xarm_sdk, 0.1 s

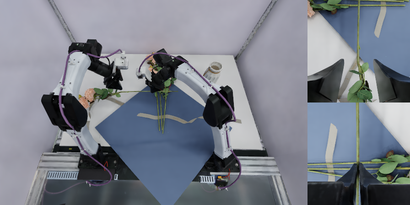R 350 43 144, -4 64 -77, 100 4 -1, 4. L 341 195 219, 4 -73 -68, -100 -7 3, 51. Camera -114 15 842, 49 2 -87, 3 -100 -1
right.set_servo_cartesian([350.2, 42.6, 144.2, -179.3, -39.5, 92.0])
right.set_gripper_position(33)
left.set_servo_cartesian([340.6, 194.8, 219.4, 177.9, -47.1, -84.1])
left.set_gripper_position(468)

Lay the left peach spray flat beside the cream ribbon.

right.set_servo_cartesian([346.1, 44.2, 147.2, -177.9, -41.0, 92.1])
right.set_gripper_position(0)
left.set_servo_cartesian([341.3, 195.8, 196.1, 177.8, -47.6, -84.6])
left.set_gripper_position(391)
